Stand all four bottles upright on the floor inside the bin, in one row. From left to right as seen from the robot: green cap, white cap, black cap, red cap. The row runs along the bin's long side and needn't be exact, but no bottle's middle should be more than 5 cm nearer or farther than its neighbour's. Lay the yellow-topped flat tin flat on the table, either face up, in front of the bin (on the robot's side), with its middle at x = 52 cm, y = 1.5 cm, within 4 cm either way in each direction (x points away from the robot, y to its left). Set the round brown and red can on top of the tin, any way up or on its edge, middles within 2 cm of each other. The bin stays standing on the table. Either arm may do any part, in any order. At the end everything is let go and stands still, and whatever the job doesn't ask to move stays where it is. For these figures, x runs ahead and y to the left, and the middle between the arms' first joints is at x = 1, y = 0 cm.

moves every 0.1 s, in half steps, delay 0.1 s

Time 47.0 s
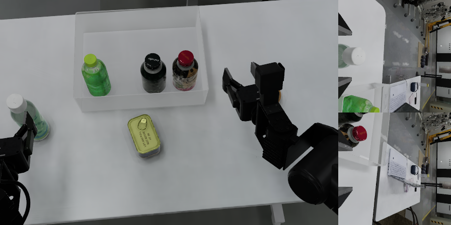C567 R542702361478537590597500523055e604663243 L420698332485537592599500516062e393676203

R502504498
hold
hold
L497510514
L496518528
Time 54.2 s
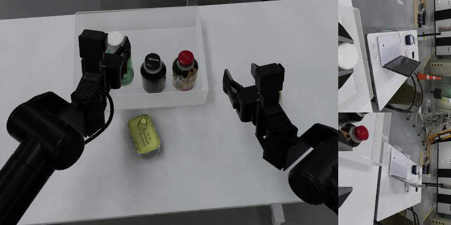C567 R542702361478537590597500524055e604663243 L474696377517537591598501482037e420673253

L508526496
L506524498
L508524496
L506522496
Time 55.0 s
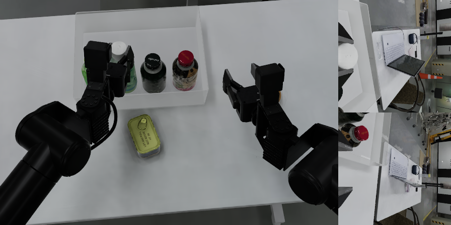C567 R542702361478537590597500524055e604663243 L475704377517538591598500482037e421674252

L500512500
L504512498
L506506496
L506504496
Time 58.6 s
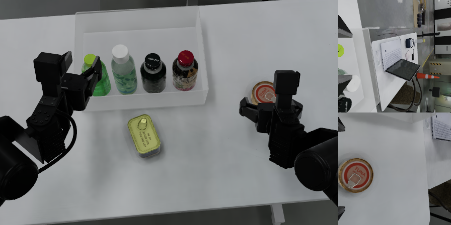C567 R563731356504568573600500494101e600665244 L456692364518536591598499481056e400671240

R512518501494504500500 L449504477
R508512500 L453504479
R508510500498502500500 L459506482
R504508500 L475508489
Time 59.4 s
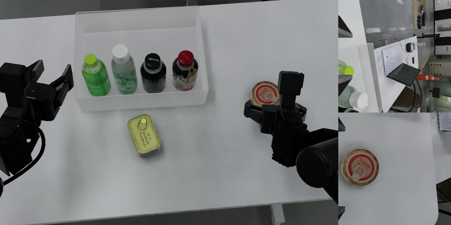C567 R566735356506571571600500491101e599666245 L442691358518536591598500481056e390667233

L484508491
L482508491
L488508493
L488506493
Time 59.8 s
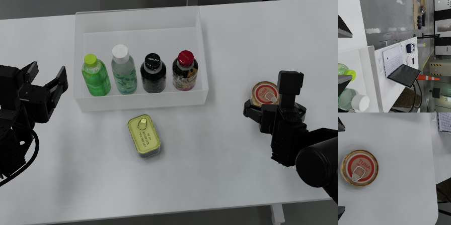C567 R566735356506570571600500491101e599666245 L440691357518536591598500481056e388666231

L486506491
L486506493
L492508496
L496508498
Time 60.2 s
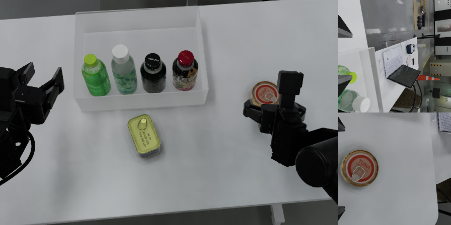C567 R566735356506571571600500491101e599666245 L438690356518536591598500481056e387665230

L498508498
L498508498
L496508498
L496508498
L498508498
L496508498
L496508498
L498508498
L496508498
L496508498
L496508498
L496508498
L496508498
L498508498
L498506498
hold
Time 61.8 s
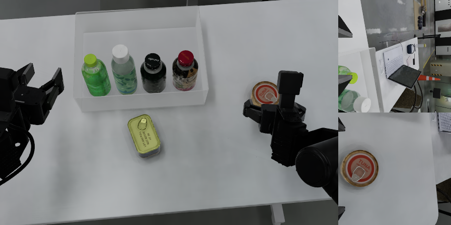C567 R566735356506571571600500491101e599666245 L438691356518537591598500481056e387665230

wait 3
R501516514
R502530528
R500536538
R500536544
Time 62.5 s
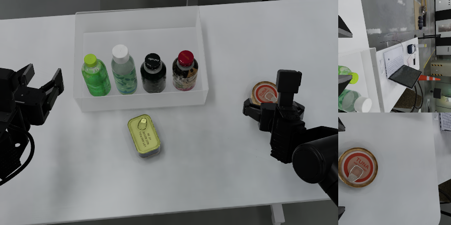C567 R567739359506571570600500492101e595667248 L438691356518537591598500481056e387665230

R500532538
R498526532
R499520526
R499514522
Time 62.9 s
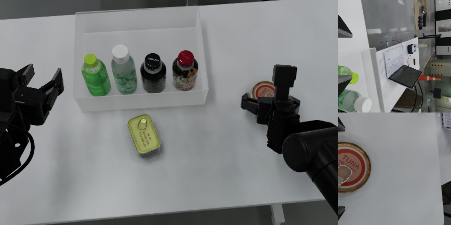C567 R567746366506571570600500492101e588668254 L438691356518537591598500481056e387665230

R499506512500500500460
R498500504500500500460
R500498502500500500467
R500500500500500500485
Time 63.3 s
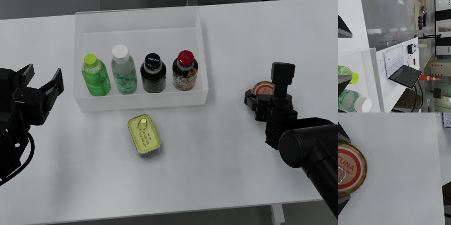C567 R567748368506571570600500492076e585668256 L438691356518537591598500481056e387665230

R500498500500500500484
R500498500500500500484
R500488500
R500476500
R504446504
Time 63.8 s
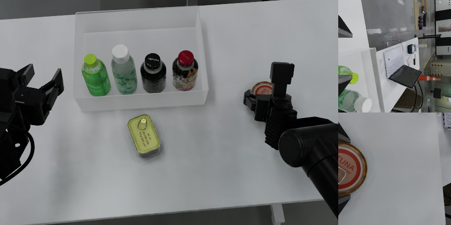C567 R566746368506571570600500492076e586668256 L438691356518537591598500481056e387665230

R506424502
R508444504
R508478504
R504496500
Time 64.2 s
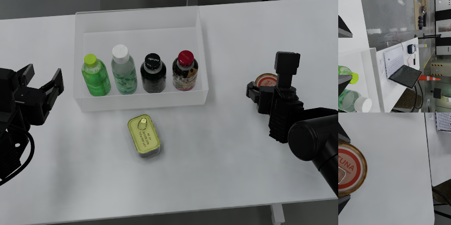C567 R566737368506571570600500492076e591665255 L438691356518537591598500481056e387665230

R502496500
R502498502
R504498502
R504498500
R502496502
R502496502
R502496502
R502496502
R502496502
R502496502
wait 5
R494500496
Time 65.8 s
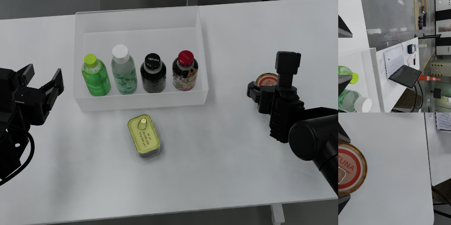C567 R567736368506571570600500492076e591665255 L438691356518537591598500481056e387665230

R488500491
R465500476500496500490
R446500463500494500490
R434502458500490502490
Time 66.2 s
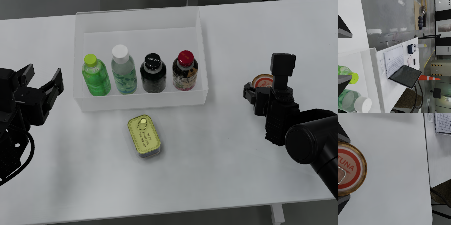C567 R562735366506570571600499493076e591666253 L438691356518537591598500481056e387665230

R434504456498490502490
R438504457498490500490
R436502456498490500490
R436504456498490500490
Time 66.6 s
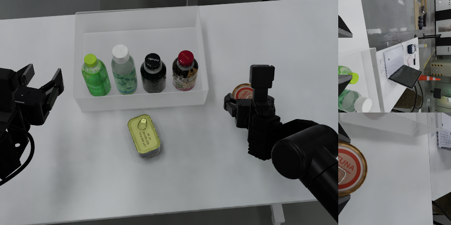C567 R549734358501570571600500499076e592668250 L438691356518537591598500481056e387665230

R432502456498490502490
R430502456498488502490
R430502456498488500490
R432502456498488500490e483520485
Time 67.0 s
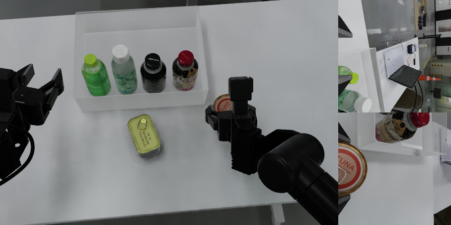C567 R537733351496570571600500506076e591670248 L438691356518537591598500481056e387665230

R430502456498488502490e481522485
R430502456498490502490
R428502458500490502490
R424500470500490502490
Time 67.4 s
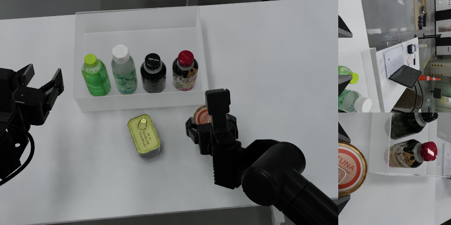C567 R524732343491570570599499513076e588674246 L438691356518537591598500481056e387665230

R421500480498490502490
R420496490498490502490
R426496496500492500490
R430496496
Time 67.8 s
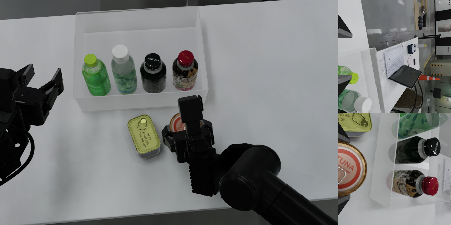C567 R510732340486571569598500520076e581676248 L438691356518537591598500481056e387665230

R432496496498496502490
R438498497
R444498497
R448502495
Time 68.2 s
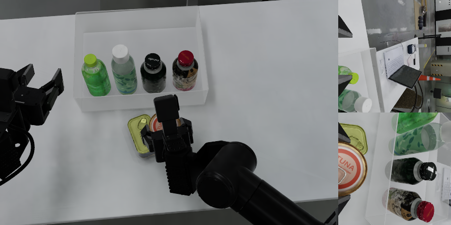C567 R498731340485571569598500521076e573678251 L438691356518537591598500481056e387665230

R454504495
R470504496
R476504497
R478506499
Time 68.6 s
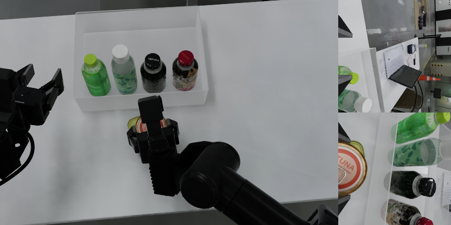C567 R491731339485571569598500522076e568678252 L438691356518537591598500481056e387665230

R476506497
R480510497
R484512497
R486514497
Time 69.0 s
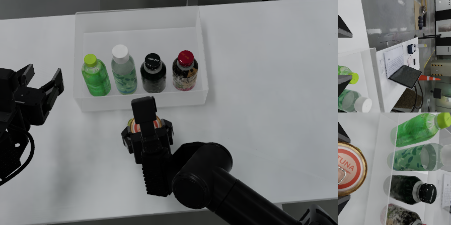C567 R488732339485571569598500522076e565679253 L438691356518537591598500481056e387665230

R488514497
R492514496
R494510496e504494508
R496508496e506494508
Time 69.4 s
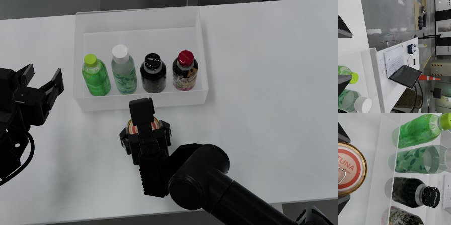C567 R487734339484571569598501522076e564679253 L438691356518537591598500481056e387665230

R502504500
R502502500
hold
hold
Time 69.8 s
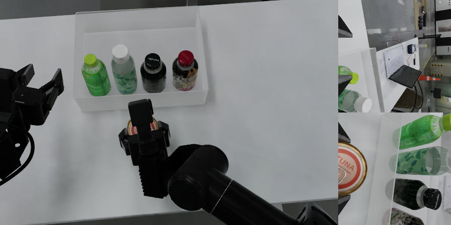C567 R486734339484571569598500522076e564678254 L438691356518537591598500481056e387665230

R500504498
R500504498
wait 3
R500504500500500500514
R500508500
